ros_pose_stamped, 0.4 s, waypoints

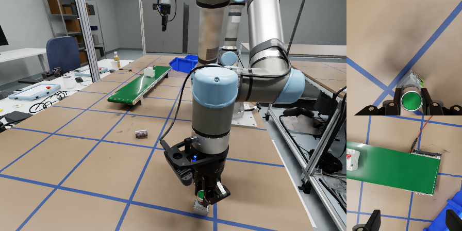R 495 -203 371, 10 -2 -100, 13 -99 3, 88. L 110 943 57, 0 0 -100, 64 -77 0, 30. Camera 128 1239 458, 17 -85 -49, -98 -20 0
right_pose: {position: {x: 0.4951, y: -0.2034, z: 0.3709}, orientation: {x: 0.996, y: 0.068, z: 0.047, w: 0.013}}
right_gripper: {position: 0.0876}
left_pose: {position: {x: 0.1096, y: 0.9432, z: 0.0572}, orientation: {x: 0.941, y: 0.338, z: 0.001, w: 0.001}}
left_gripper: {position: 0.0301}

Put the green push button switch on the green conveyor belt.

right_pose: {position: {x: 0.4951, y: -0.2034, z: 0.3710}, orientation: {x: 0.996, y: 0.068, z: 0.047, w: 0.013}}
left_pose: {position: {x: 0.1096, y: 0.9431, z: 0.0738}, orientation: {x: 0.941, y: 0.338, z: 0.001, w: 0.001}}
left_gripper: {position: 0.0000}
